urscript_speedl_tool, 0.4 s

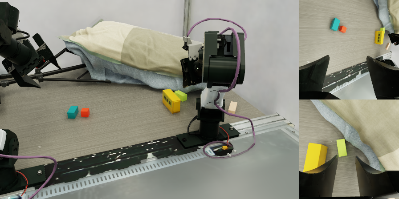R 150 500 1064, -39 57 73, 88 -1 47, 43. L -314 370 850, 24 66 71, 77 -58 28, 87. Camera 580, 0 47 88, 100 0 0

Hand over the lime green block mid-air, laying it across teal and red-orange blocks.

speedl(in_tool([0.010, 0.004, 0.038, -0.03, 0.11, -0.07]), a=5) # right
rq_move(128) # right
speedl(in_tool([0.000, 0.000, 0.000, 0.00, 0.00, 0.00]), a=5) # left
rq_move(2) # left
